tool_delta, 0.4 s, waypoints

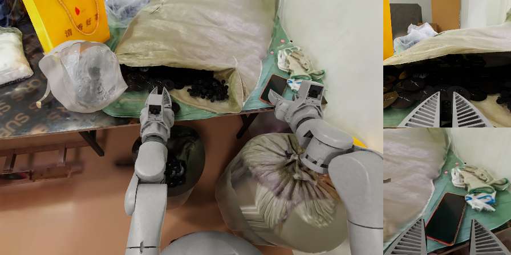R 373 515 434, 20 52 83, 98 -6 -19, 74. L -58 557 452, -2 28 96, 100 2 1, 17. Camera 601, 9 87 48, 100 -10 0

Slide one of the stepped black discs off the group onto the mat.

R476484533497500507519 L488456484529507491485
